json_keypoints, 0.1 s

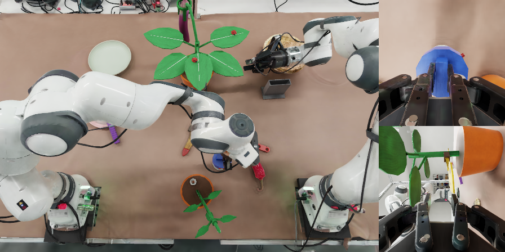R 525 -228 178, -23 97 1, -4 0 -100, 36. L 123 -118 122, -3 -3 -100, -100 2 3, 15. Camera -84 17 1053, 35 1 -94, 0 -100 -1
{"right": {"points": [552.8, -345.1, 177.0, 525.8, -228.3, 205.8, 523.6, -228.5, 149.8]}, "left": {"points": [126.6, -114.1, 242.0, 105.6, -117.3, 122.6, 140.7, -118.1, 121.6]}}

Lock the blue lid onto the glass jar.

{"right": {"points": [562.6, -334.3, 164.4, 535.9, -217.6, 193.3, 535.2, -217.2, 137.8]}, "left": {"points": [125.3, -114.6, 228.4, 116.2, -117.8, 108.4, 136.6, -117.8, 108.6]}}
